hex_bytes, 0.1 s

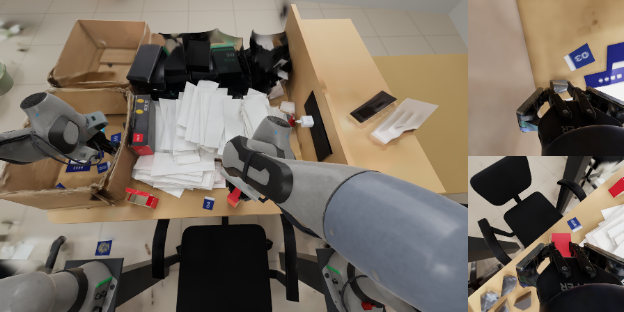R 21 712 143, -32 86 -40, -79 0 61, 33. L -494 768 342, 12 99 -2, -99 12 12, 39. Camera 793, 2 92 40, 100 -3 0

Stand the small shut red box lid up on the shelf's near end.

800800800800800800FFF8027FF7D8800800800FFF
